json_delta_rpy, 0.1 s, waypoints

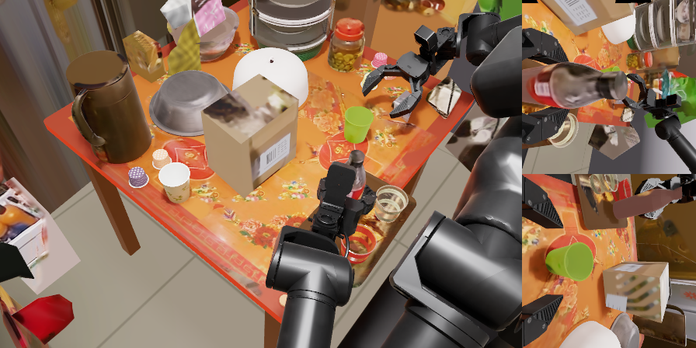R 391 -308 82, 22 84 -50, 97 -26 0, 100. L 278 -2 132, 28 -83 -49, -95 -32 -2, 64. Camera 37 586 921, 40 -48 -78, -76 -65 0

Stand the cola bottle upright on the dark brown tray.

{"right": {"position": {"x": 0.4, "y": 0.3, "z": -0.2}, "rotation": {"roll": 0.4, "pitch": -0.5, "yaw": -0.6}}, "left": {"position": {"x": -18.3, "y": -15.5, "z": 2.0}, "rotation": {"roll": 0.2, "pitch": 1.1, "yaw": -3.5}, "grip": 0.50}}
